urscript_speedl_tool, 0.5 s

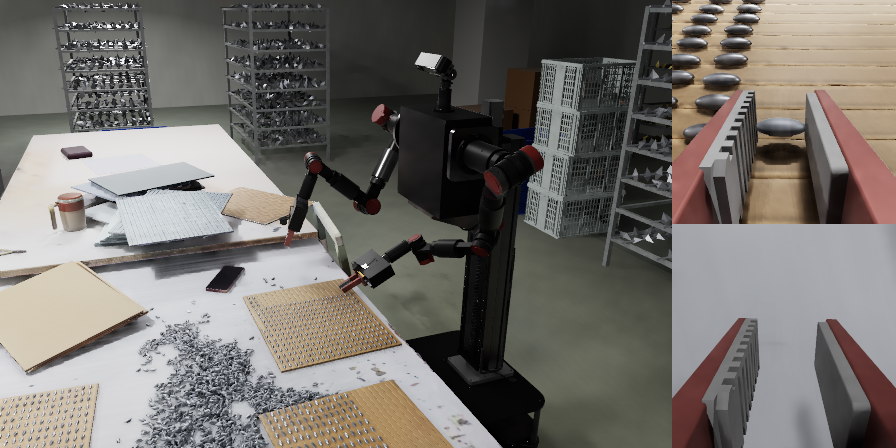R -173 784 1970, -35 94 -1, -4 0 100, 21. L 28 866 1765, -83 44 -35, -39 -1 92, 18. Camera 888, 0 34 94, 100 0 0

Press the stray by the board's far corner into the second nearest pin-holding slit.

speedl(in_tool([0.000, 0.000, 0.000, 0.00, 0.00, 0.00]), a=5) # right
rq_move(177) # right
speedl(in_tool([-0.008, 0.002, 0.000, 0.00, 0.00, 0.00]), a=5) # left
rq_move(200) # left
